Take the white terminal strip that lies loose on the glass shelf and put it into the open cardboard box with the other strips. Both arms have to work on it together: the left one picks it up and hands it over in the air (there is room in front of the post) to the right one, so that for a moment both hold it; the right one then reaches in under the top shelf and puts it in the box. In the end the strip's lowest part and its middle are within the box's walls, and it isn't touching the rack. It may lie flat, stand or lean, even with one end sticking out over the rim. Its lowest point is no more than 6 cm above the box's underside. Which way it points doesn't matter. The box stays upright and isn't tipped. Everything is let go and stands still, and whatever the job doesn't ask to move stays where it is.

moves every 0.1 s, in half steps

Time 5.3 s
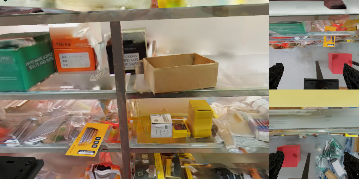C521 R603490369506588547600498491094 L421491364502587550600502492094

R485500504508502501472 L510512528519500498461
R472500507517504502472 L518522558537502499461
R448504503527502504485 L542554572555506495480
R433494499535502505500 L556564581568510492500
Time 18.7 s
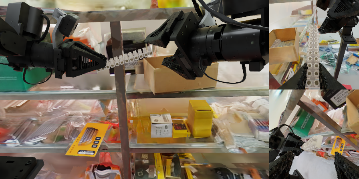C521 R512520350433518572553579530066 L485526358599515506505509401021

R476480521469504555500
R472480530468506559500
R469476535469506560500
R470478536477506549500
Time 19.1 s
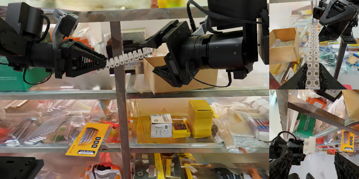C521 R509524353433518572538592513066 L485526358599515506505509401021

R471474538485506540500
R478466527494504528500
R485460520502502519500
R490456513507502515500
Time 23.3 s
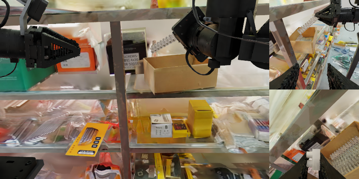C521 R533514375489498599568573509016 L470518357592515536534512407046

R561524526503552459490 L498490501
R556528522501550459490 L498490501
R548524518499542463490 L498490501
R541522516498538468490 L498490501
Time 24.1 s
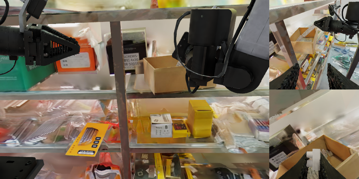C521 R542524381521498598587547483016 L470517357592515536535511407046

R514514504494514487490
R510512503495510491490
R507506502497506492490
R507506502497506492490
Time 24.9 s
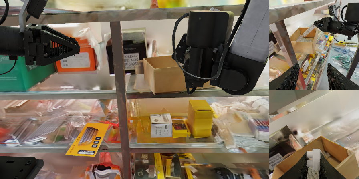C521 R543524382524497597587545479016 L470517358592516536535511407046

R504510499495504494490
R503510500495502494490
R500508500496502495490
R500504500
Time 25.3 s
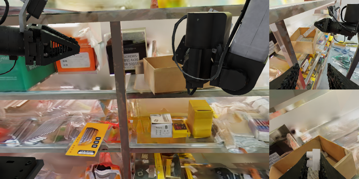C521 R544526381526498597588543477016 L470516358592516536535511407046

hold
hold
hold
hold
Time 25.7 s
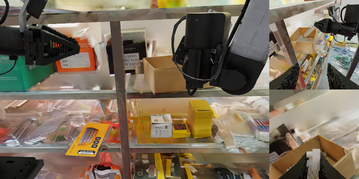C521 R544526382526499597588542477016 L470517358592516536535511407046

hold
R500498500501498502527
R498498501501498502527
R500498500501498502522
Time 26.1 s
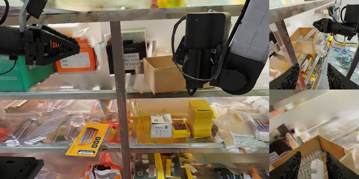C521 R544526382526499597588542477042 L470517358592516536535511407046

hold
hold
hold
R494498479500494500500
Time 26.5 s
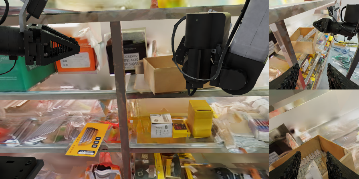C521 R544526382526499597588542477042 L470516358592516536535511407046

R486496460500488500500
R480494442499466498500
R474488431498446497500
R494480431503468500500
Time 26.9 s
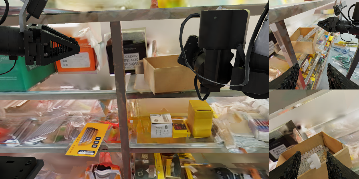C521 R543524373513498599590542489042 L470516358592516536535511407046

R503480433504492502500
R492498455500498497500
R497504477499498496500
R505504491
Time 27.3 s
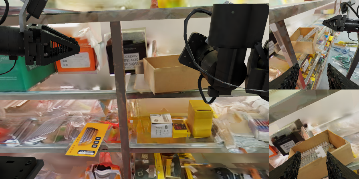C521 R540523367506497600591542495042 L470516358592516536535511407046

R505504493
R505504493
R505502493
R505502493
R506502495
R506502495
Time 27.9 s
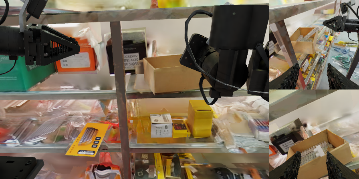C521 R541523367506498600591541495042 L470516358592516536535511407046

R502500496
R500498497
hold
hold
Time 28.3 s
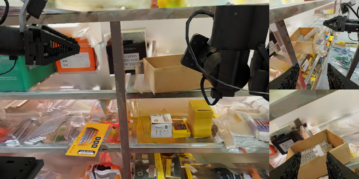C521 R541523367506498600591541495042 L470516358592516536535511407046

hold
hold
hold
hold
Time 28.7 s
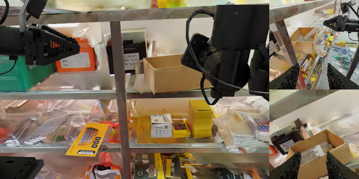C521 R541523367506498600591541496042 L470516358592516536535511407046

hold
hold
hold
hold
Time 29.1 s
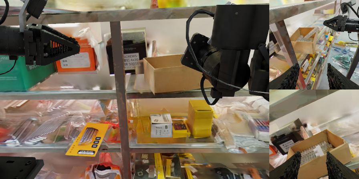C521 R541523367506498600591541495042 L470516358592515536535511407046

hold
hold
hold
hold
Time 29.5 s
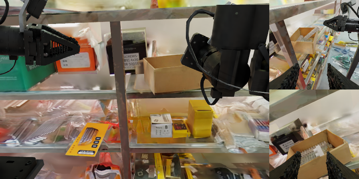C521 R541523367506498600591541495042 L470516358592515537535511407046

done
